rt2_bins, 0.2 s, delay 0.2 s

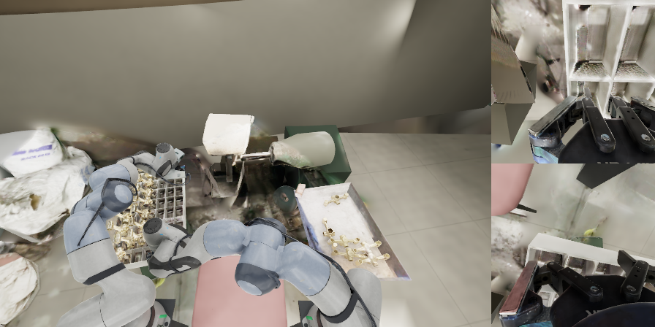R 250 353 559, -4 12 -99, -47 88 13, 88. L 772 413 540, 23 8 -97, -22 98 3, 24. Camera -77 -28 1672, 64 0 -77, 1 -100 1

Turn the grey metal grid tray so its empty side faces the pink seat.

0 128 128 128 128 128 128 0 128 128 128 129 128 128 188
